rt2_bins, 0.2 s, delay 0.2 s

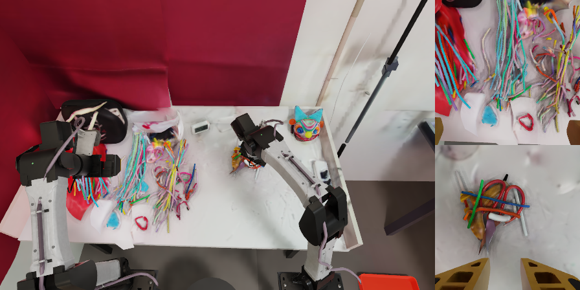R 397 -134 188, 44 -12 -89, -49 -87 -12, 22. L 276 354 310, 49 -1 -87, 1 -100 2, 94. Camera -107 -26 981, 56 3 -83, 2 -100 -2

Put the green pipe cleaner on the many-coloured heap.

0 139 146 120 130 126 117 196 128 128 128 128 128 128 0
